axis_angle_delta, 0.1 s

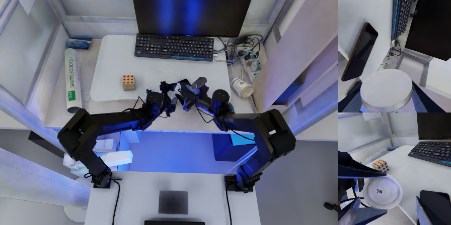R 359 -35 172, 58 80 -13, 76 -59 -25, 79. L 360 -6 168, 79 -55 -28, 41 13 90, 66. Camera -140 25 930, 46 0 -89, 2 -100 1

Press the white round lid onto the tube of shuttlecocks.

right position: -0.8 -3.5 0.0; rotation: -0.80 0.56 -0.23 4.7; gripper: 7.3
left position: -1.1 4.3 -0.6; rotation: 0.93 0.10 -0.35 6.0; gripper: 5.0
